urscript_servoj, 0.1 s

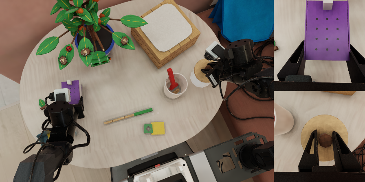R joints 6 94 -44 6 9 -14, 329 -261 106, 50 21 -84, 39 -92 0, 21. L joints -19 110 -36 -31 4 -3, 388 213 55, 69 -15 -71, -22 -98 0, 60. Camera 165 54 910, 21 -7 -98, -34 -94 0
servoj([0.1073, 1.6427, -0.7757, 0.0995, 0.1509, -0.2429]) # right
rq_move(202) # right
servoj([-0.3262, 1.9199, -0.6250, -0.5439, 0.0745, -0.0466]) # left
rq_move(104) # left

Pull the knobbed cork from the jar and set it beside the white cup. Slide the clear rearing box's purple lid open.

servoj([0.1073, 1.6036, -0.8386, 0.1777, 0.1557, -0.2444]) # right
rq_move(236) # right
servoj([-0.3291, 1.8584, -0.5994, -0.5314, -0.0952, 0.1225]) # left
rq_move(139) # left
